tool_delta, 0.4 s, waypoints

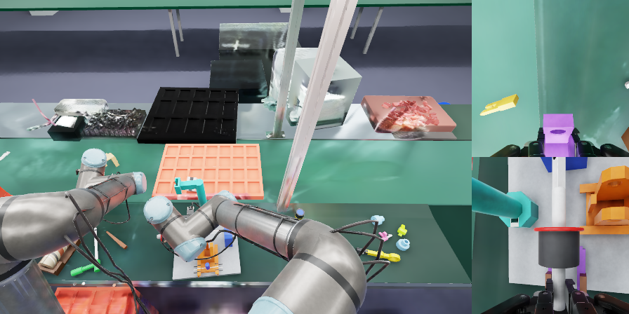R -218 896 432, -2 97 22, 9 23 -97, 16. L -625 912 600, -45 89 4, -1 4 -100, 30. Camera 974, 0 73 68, 100 0 0

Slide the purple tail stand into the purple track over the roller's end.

R501500500500500500484 L616576430500558494470
